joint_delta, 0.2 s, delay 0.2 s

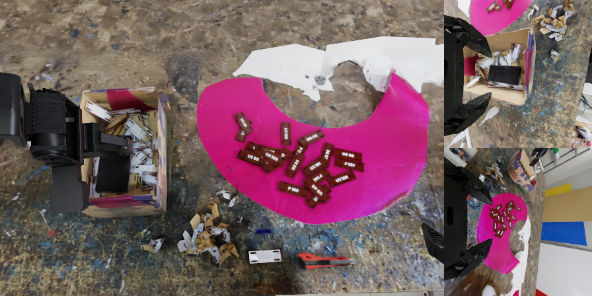R joints 23 -24 -70 -151 5 76 97, 266 -435 247, 74 35 -58, 39 -92 -6, 95. L joints 46 127 44 -120 -10 -20 -66, 420 224 163, 21 11 -97, -14 99 8, 95. Camera 162 -47 748, 42 -1 -91, -2 -100 0

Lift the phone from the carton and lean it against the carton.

L530525519512478486494500
